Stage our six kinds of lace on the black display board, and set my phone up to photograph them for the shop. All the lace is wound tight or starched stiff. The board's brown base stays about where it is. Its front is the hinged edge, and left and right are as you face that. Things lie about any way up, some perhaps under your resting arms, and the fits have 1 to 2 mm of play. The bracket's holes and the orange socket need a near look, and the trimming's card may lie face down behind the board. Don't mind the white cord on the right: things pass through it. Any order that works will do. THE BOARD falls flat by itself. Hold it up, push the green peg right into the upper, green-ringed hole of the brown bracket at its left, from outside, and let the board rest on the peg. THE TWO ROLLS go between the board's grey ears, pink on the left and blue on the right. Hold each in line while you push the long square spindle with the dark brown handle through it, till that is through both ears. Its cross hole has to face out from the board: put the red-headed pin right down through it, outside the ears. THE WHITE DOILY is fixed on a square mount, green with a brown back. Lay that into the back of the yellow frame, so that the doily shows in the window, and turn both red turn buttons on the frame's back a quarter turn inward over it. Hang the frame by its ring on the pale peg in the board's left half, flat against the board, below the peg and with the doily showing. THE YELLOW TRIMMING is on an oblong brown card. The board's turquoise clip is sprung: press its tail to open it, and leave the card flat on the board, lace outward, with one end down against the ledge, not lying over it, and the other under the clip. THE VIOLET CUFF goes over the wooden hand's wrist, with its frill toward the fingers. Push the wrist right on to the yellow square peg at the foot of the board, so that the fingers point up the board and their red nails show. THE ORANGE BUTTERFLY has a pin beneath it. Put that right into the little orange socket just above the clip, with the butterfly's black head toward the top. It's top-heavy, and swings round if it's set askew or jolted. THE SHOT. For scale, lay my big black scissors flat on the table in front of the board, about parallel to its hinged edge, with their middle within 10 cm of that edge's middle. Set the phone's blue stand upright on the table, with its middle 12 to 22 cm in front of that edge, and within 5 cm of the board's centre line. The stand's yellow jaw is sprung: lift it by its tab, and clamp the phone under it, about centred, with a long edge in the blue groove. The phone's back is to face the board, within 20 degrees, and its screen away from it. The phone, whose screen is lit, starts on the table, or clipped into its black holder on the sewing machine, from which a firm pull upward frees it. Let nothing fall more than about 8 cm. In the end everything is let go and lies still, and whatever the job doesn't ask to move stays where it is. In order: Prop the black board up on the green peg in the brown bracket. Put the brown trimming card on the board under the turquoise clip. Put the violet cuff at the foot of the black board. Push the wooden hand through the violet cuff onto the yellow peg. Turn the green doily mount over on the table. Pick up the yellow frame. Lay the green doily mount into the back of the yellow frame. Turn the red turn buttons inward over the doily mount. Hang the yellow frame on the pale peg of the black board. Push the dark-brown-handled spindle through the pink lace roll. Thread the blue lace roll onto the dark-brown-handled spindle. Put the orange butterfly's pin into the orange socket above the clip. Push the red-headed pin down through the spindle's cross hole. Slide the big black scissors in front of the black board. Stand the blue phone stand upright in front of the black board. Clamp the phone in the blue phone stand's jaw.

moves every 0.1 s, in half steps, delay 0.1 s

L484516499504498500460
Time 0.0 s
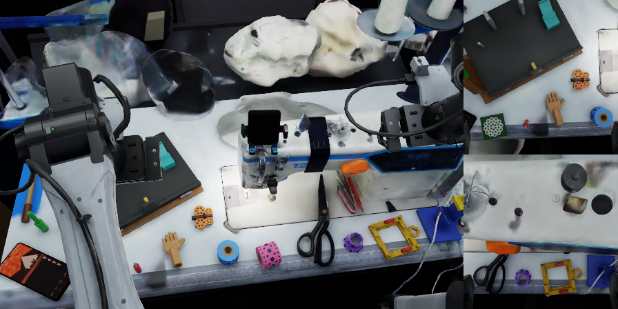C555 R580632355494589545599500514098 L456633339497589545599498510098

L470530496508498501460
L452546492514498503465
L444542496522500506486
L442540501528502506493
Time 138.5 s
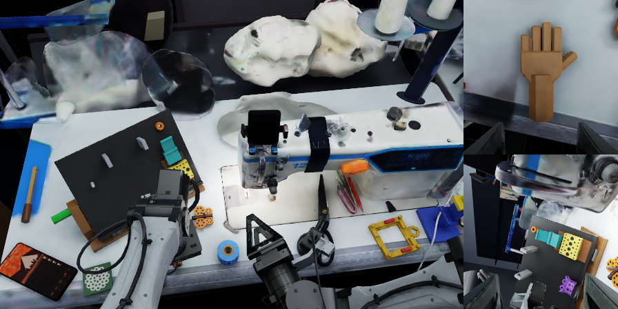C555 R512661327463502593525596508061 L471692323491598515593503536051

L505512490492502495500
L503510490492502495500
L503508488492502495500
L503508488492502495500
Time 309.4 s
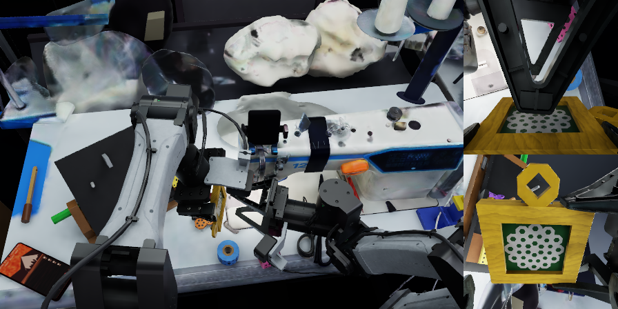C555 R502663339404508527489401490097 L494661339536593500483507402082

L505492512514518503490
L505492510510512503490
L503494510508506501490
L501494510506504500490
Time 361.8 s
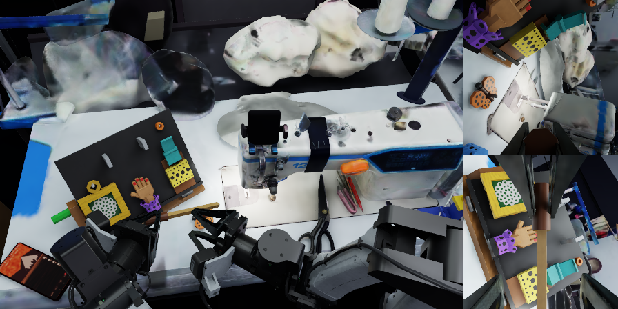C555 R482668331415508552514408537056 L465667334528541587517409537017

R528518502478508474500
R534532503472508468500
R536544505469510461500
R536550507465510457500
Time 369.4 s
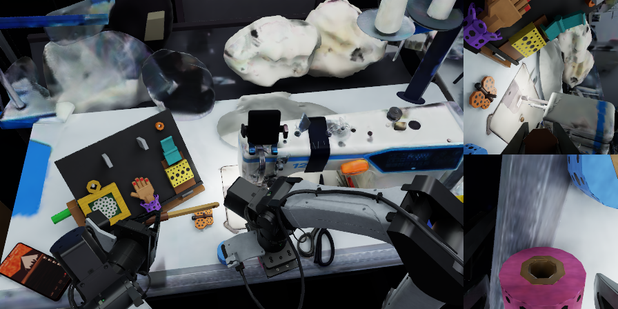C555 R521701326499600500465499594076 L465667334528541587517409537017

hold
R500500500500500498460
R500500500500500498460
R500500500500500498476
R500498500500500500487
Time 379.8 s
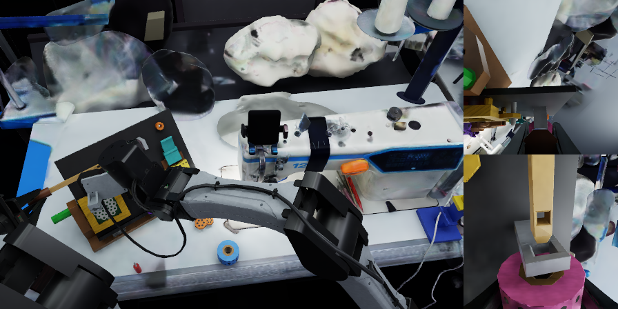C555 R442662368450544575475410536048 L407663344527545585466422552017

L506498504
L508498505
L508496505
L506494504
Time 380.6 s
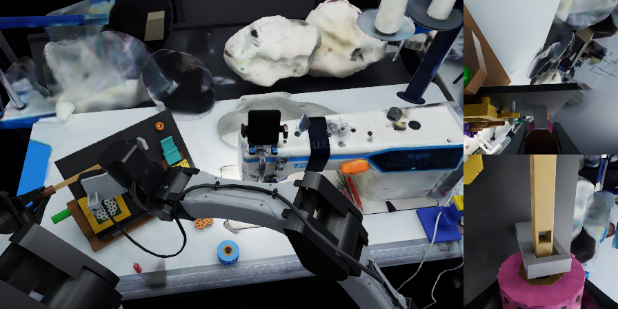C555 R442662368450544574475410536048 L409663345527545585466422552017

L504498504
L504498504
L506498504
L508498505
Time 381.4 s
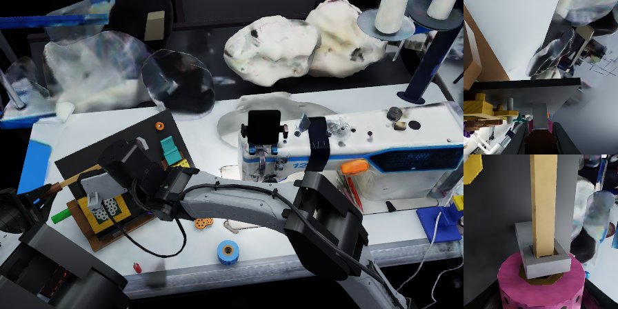C555 R442662368450544574475410536048 L412663347528544585466421552017

L509500507
L509500509
L511500507
L509500507
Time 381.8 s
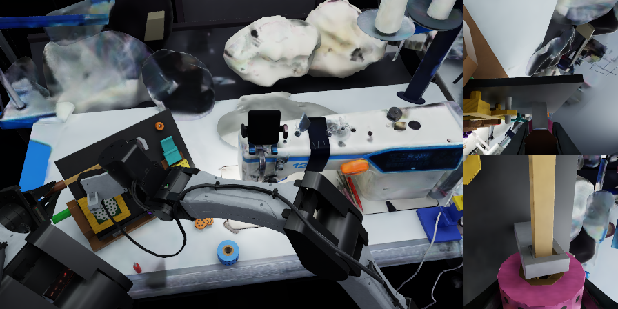C555 R442662368450544574475410536048 L414663348528544585466421552017

L509498507
L511498509
L509500507
L509498507
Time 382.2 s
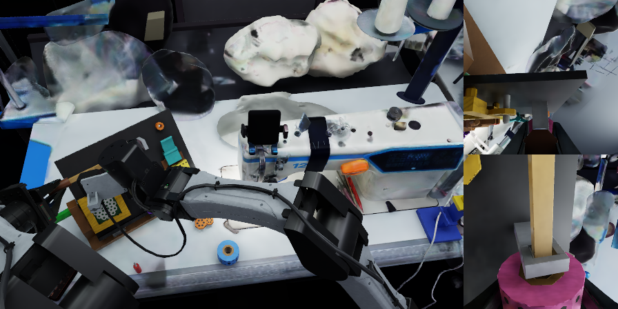C555 R442662368450544574475410536048 L416663349528544585466421552017

L509500507
L509500507
L506500504
hold
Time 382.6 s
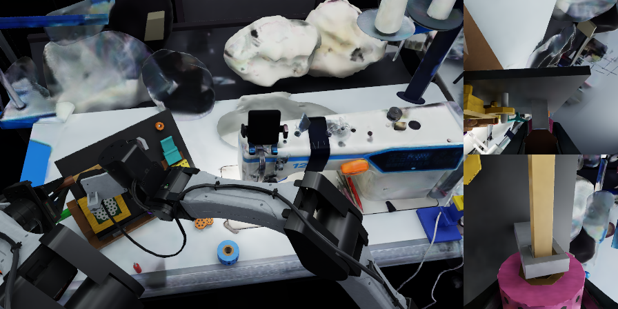C555 R442662368450544574475410536048 L417663350528544585466421552017

hold
hold
hold
R496502496
R491500493
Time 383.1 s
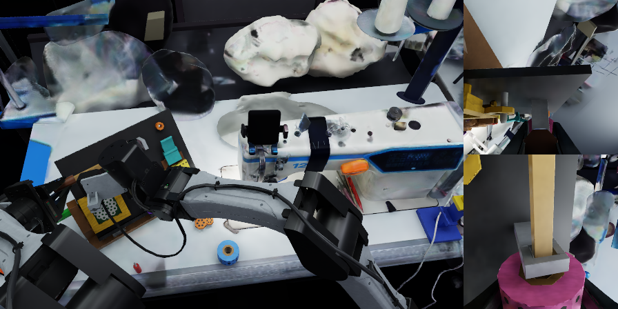C555 R442662368450544574475410536048 L418663351527545585466422552017

R489500491
R489500493
R493502491
R494502494
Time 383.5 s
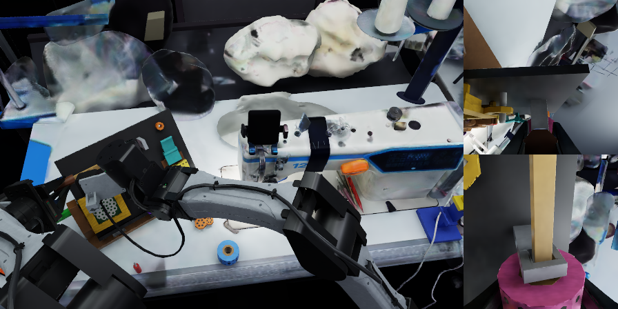C555 R441662368450544574474410536048 L418663351527545585467421552017

R494502496
R496502496500502502532
R496502496500502502532
R496502496500502500523
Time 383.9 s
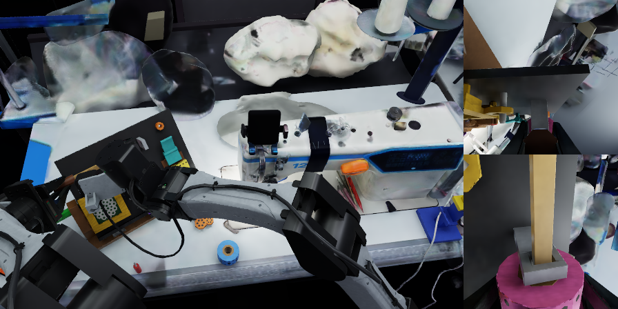C555 R441662368449544574474410536066 L418663351527545585467421552017

R496502498
hold
R502504500
R504504500
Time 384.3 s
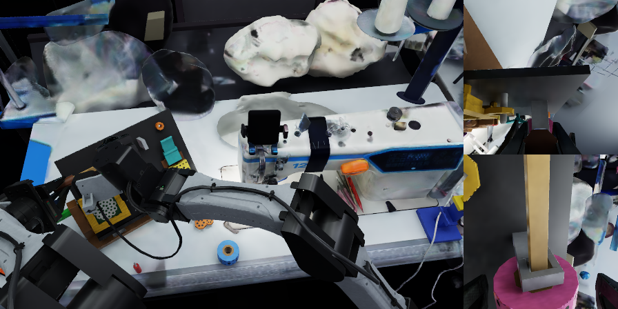C555 R440662367449543575475410536078 L418663351527545585467421552017

R504504500
R502504500
R502504500
hold
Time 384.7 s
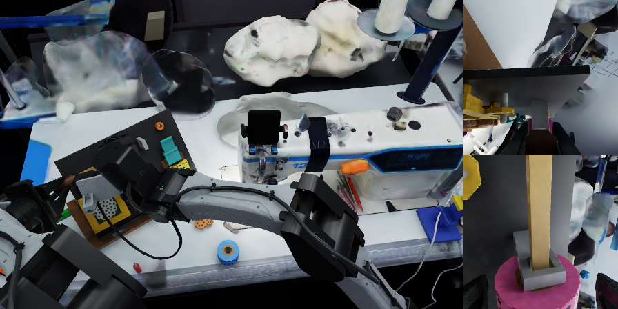C555 R440662367450544575475410536078 L418663351527545585467421552017

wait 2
R506498494
R509494487
R516490477
R523482468
R540468451497502508500
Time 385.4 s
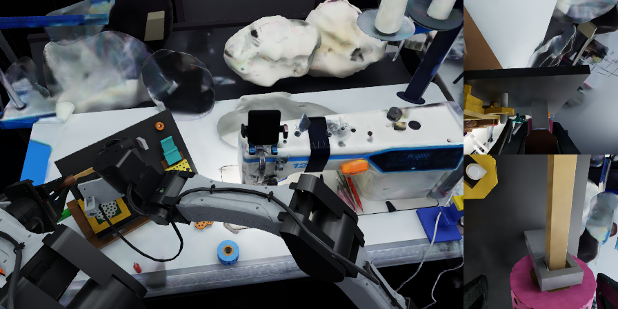C555 R441665366451546574473411537078 L418663351527545585467421552017

R555448438495506516500
R548454446495506514500
R550474452488510521500
R560490457484516531500
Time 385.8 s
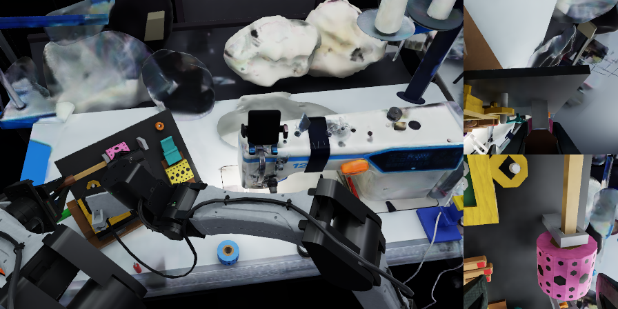C555 R447663358451546574476411540078 L418663351527545585467421552017

R559494467484518529500
R555488464483520537500
R551480464482524547500
R564490457478526550500
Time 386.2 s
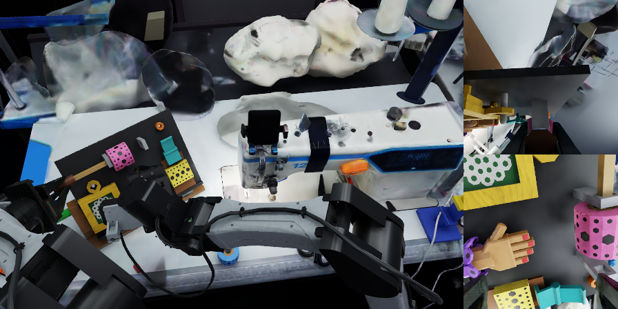C555 R456669352454550573486415550078 L418663351527545585467421552017

R566494457476528554500
R563494459475530556500
R563496459475530556500
R540484473482522545500
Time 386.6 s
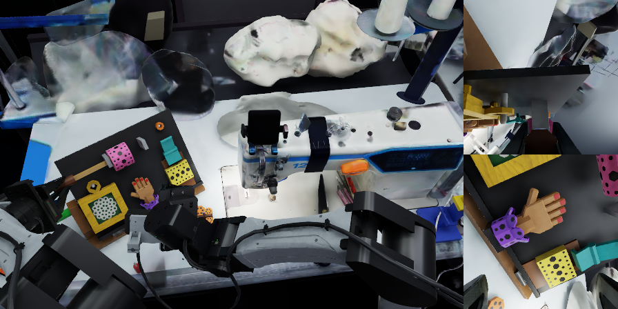C555 R468675344455552573508421561078 L418663351527545585467421552017

R542486473482522545500
R547490470480524549500
R563504459476528550500
R566508455474530552500
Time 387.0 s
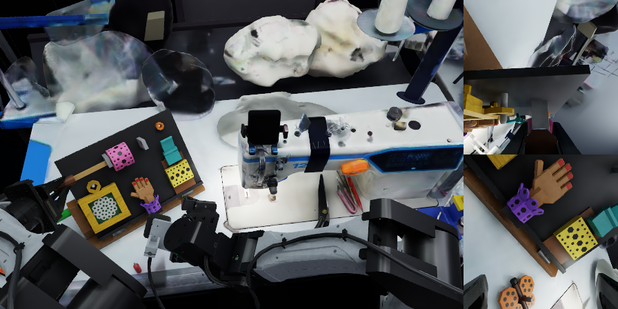C555 R474678340454552572525429566078 L418663351527545585467421552017

R563506459474530554500
R565508461474532554500
R565510461474532554500
R563510461472532554500
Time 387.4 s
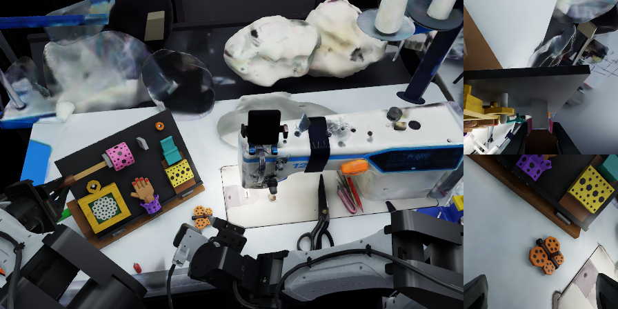C555 R487685331454554571548448570078 L418663351527545585467421552017

R542498475481524543500
R544500475481526543500
R548506472478526544500
R561518465476528544500
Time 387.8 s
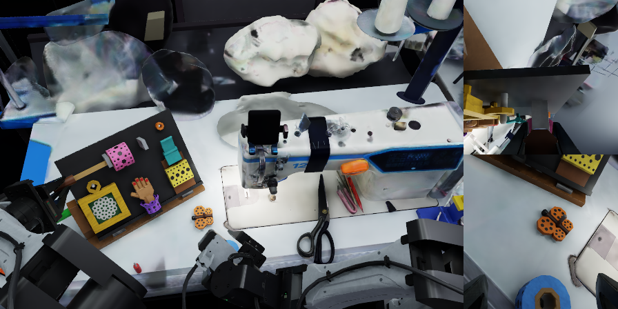C555 R495689326454554570564466569078 L418663351527545585467421552017

R559518471477526542500
R544510479481526539500
R531510492485522537500
R520510500487520531500
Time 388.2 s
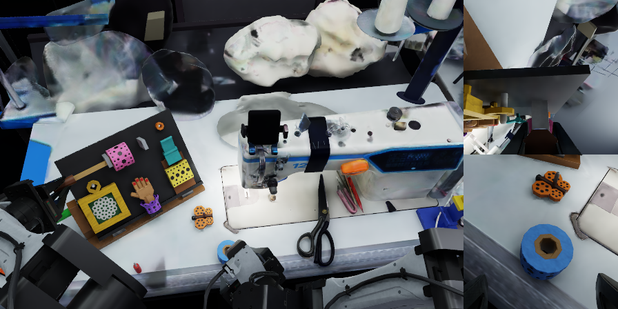C555 R504695320453555569575484564078 L418663351527545585467421552017

R516512505490516527500
R511510507492512521500
R505504508497508516500
R499498510499506512500
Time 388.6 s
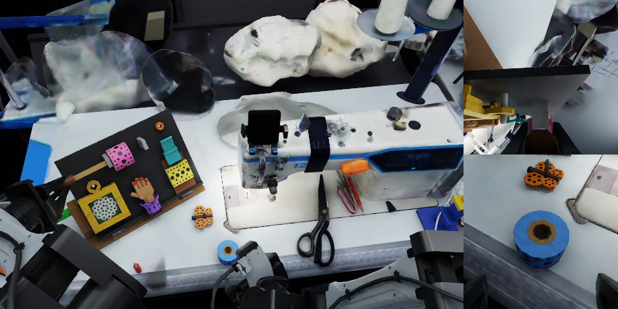C555 R506697320452554569580495560078 L418663351527545585467421552017

R493496511499504508500
R493498515502502506500
R489496515502502506500
R485492513501500508500
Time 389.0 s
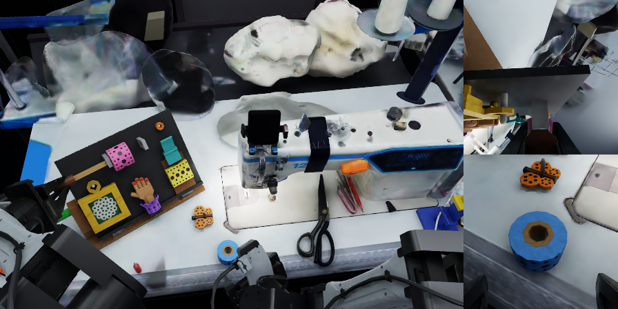C555 R505699321452553570582497557078 L418663351527545585467421552017

R485488509501498508500
R486486505502496506500
R488488503502496504500
R490490501
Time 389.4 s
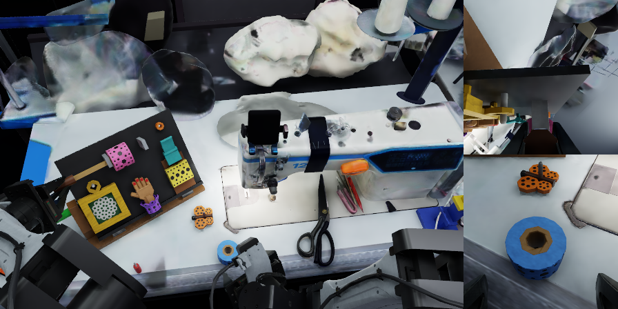C555 R505699322452552571582499557078 L418663351527545585467421552017

R492490501
R494492502
R494492502
R496492502
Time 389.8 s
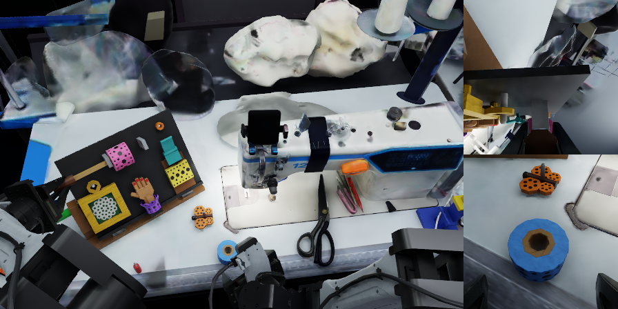C555 R504698322452552570582499557078 L418663351527545585467421552017

R496492500
R498494500
R498494500
R498494500
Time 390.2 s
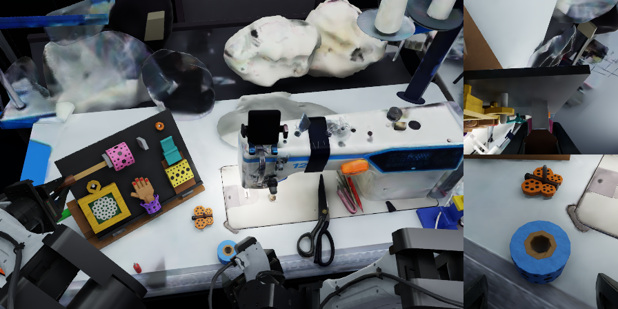C555 R504698322451552570581499558078 L418663351527545585467421552017

R498496500
hold
hold
hold
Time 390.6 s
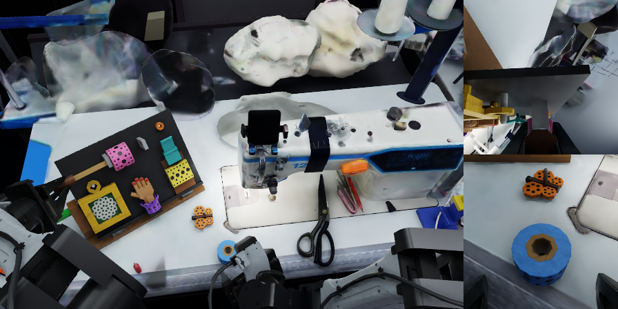C555 R503697323450551570581499558078 L418663351527545585467421552017

R495504508
R491510515
R486514521
R484522521500500500500
R489518511
R489514511
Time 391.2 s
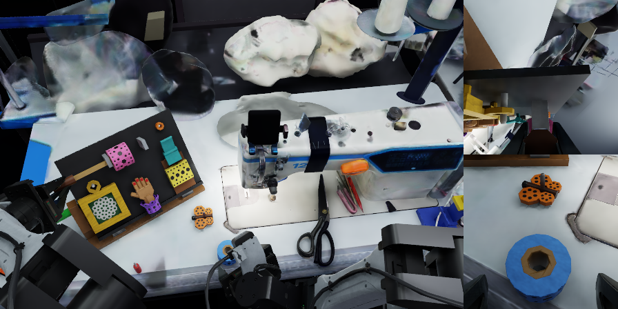C555 R502699326451551571582500557078 L418663351527545585467421552017

R489512511
R489516513
R489520511
R489520509
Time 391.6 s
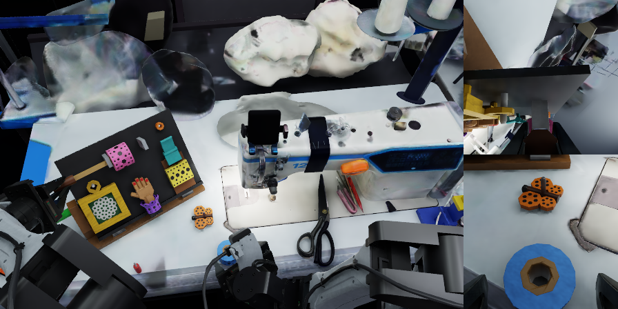C555 R500699328450550571582501557078 L418663351527545585467421552017

R491518511
R493516509
R498514506
R500514500
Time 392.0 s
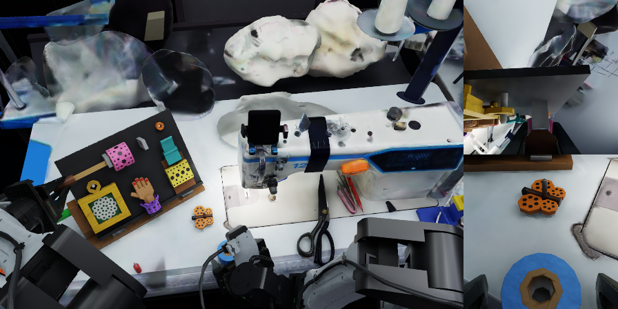C555 R498700330450550571582501557078 L418663351527545585467421552017

R502514498
R502516498
R504516498
R504514498
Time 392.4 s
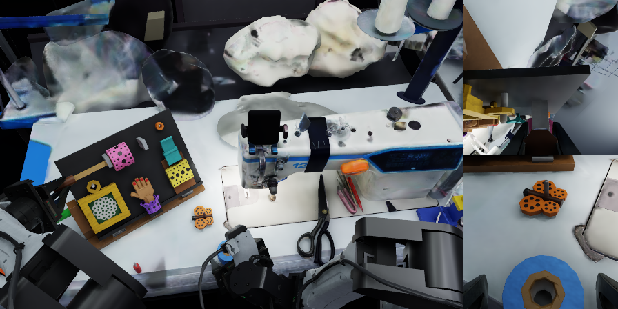C555 R498701330450550571582501557078 L418663351527545585467421552017

R502508498
R502504500
hold
hold
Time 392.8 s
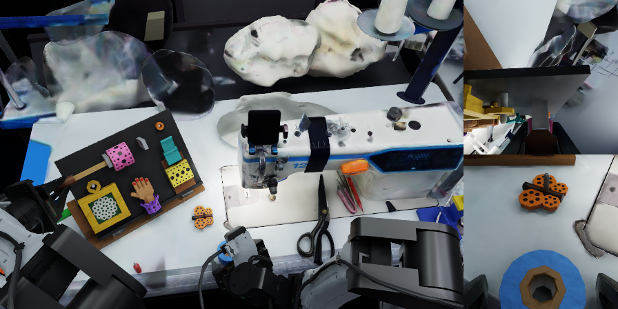C555 R498702330450551570582501558078 L418663351527545585467421552017

hold
R502502500500502500460
R502502500500502500460
R502502500500502500473
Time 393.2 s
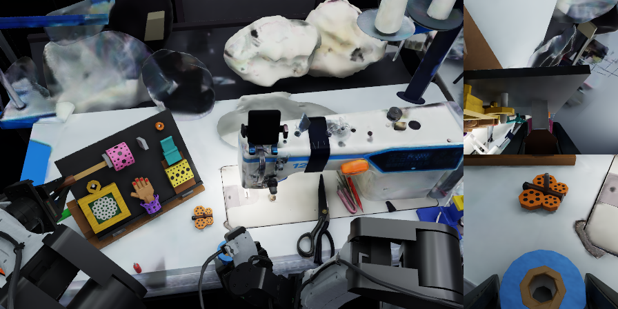C555 R498702330450551570582500558055 L418663351527545585467421552017

R502500500500502500487
R502500500500502500487
R502500500500502500487
hold
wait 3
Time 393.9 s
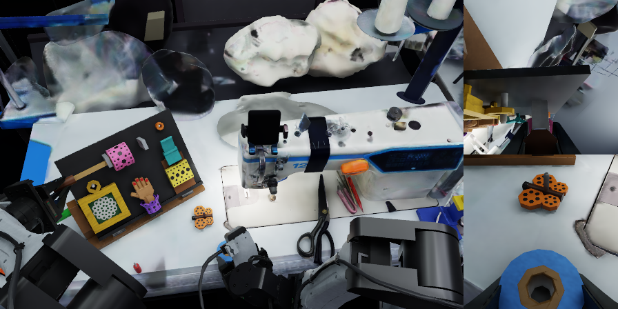C555 R498702330450551570582501557048 L418663351527545585467421552017

R502490502
R502480502
R502466500
R500452500
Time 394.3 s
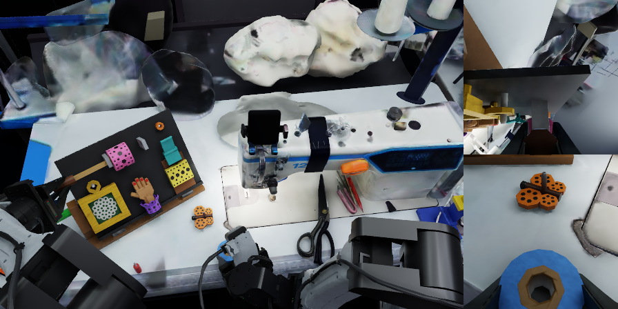C555 R499702330451551571582500557048 L418663351527545585467421552017

R490428505497500508490
R483414509493502511490
R471418512482504521490
R461432513474506528490
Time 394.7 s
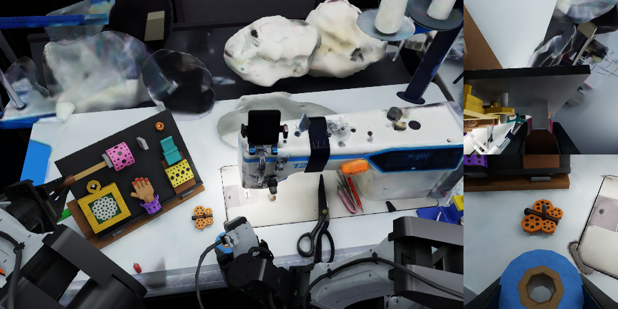C555 R497691331450549571583505555048 L418663351527545585467421552017

R455458512465506531490
R453470510463504533490
R449468512461504537490
R445468512461504539490
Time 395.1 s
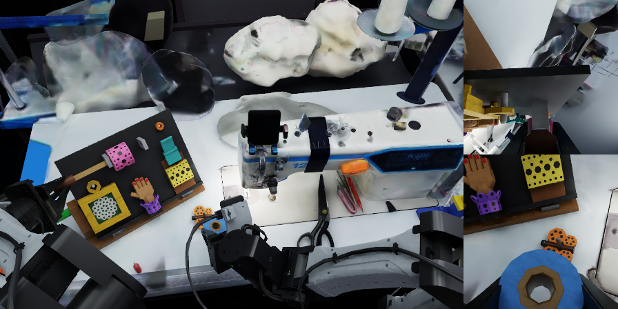C555 R491682336447550569584525548048 L418663351527545585467421552017

R443468512461504539490
R443466512459502539490
R445464514459502541490
R445462516459502541490
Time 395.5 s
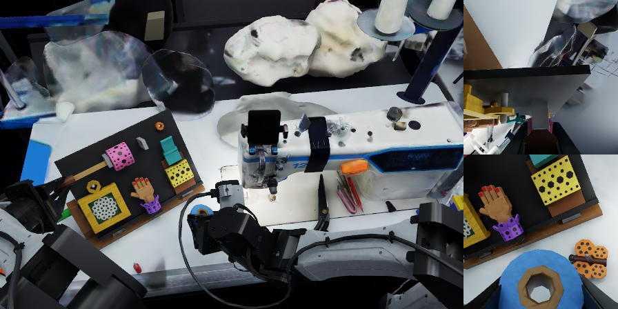C555 R484677340441550563580548536048 L418663351527545585467421552017

R445460514459502541490
R445460514459502541490
R447456516459502541490
R447454516459502541490
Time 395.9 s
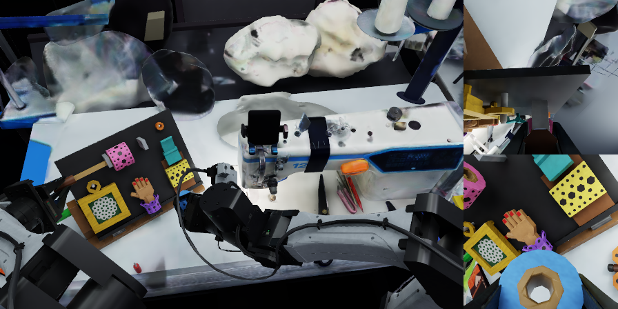C555 R477671345435549558570569521048 L418663351527545585467421552017

R448452518459500539490
R449452516459500539490
R450450518457498539490
R453450516457498539490
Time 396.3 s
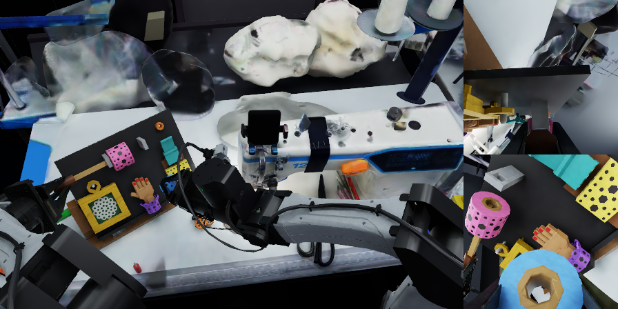C555 R470665350429546553556583503048 L418663351527545585467421552017

R452448518457498539490
R455448516457498539490
R454448518457496537490
R456448521455496537490
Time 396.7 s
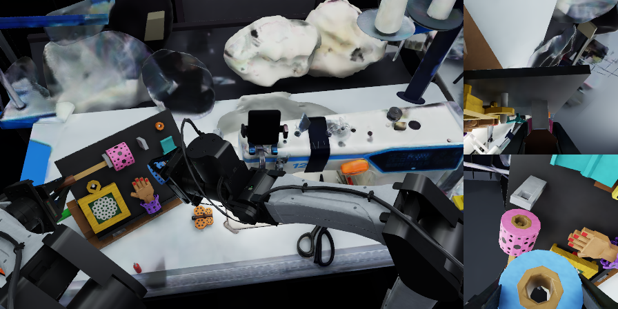C555 R464658355423542547539591484048 L418663351527545585467421552017

R458464521464494529490
R465478515472494522490
R469492508481492517490
R474496504485492513490
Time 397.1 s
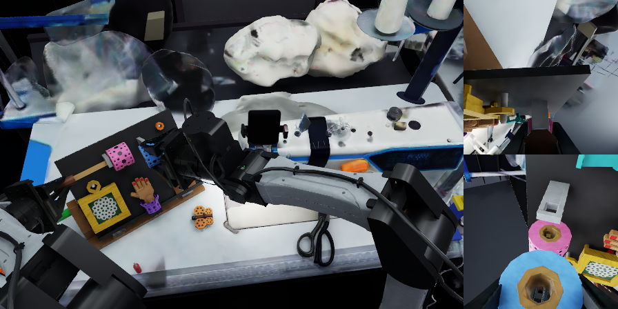C555 R459654361419539543526591467048 L418663351527545585467421552017

R478490500491492509490
R482482503497492510490
R484480501501490508490
R486484503504490506490
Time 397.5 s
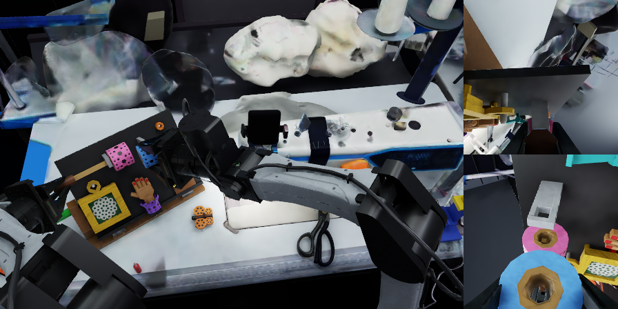C555 R458656362418540541524589462048 L418663351527545585467421552017

R483488507504490506490
R483488507506490506490
R483486507506490506490
R484480503507490507490
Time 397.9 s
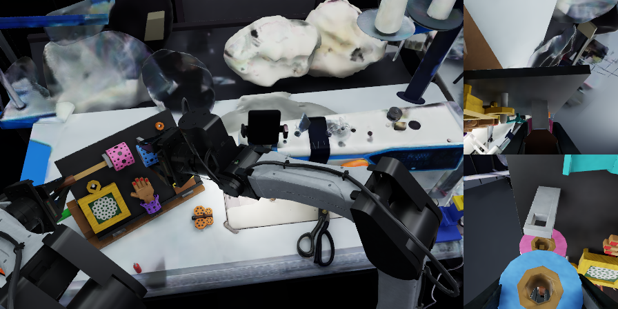C555 R457657364418540540524589461048 L418663351527545585467421552017

R484476499507490509490
R486472497507490509490
R486474497507490509490
R486474497507492507490
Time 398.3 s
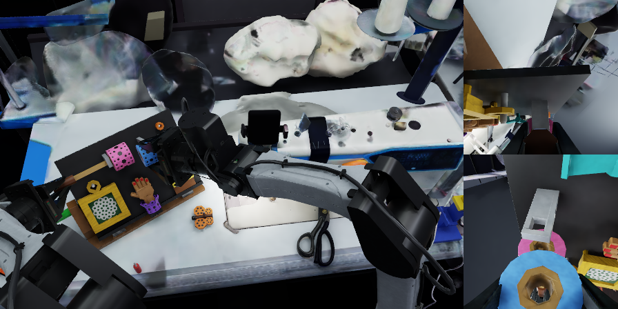C555 R457658364417540539525589461048 L418663351527545585467421552017

R486476497507492507490
R488478497507492507490
R492486497506494504490
R496494498
